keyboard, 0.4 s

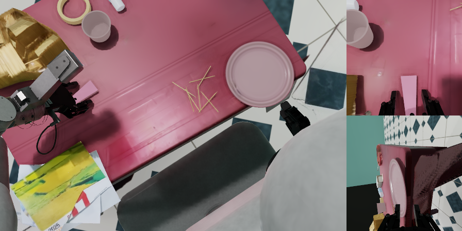R 250 1000 206, -46 35 82, 17 94 -30, 25. L -210 1002 243, 45 82 36, 62 0 -78, 46. Camera 1017, 0 98 19, 100 0 0

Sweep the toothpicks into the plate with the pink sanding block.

R> a1 f7 w2 i2 j1 x1 L> x1
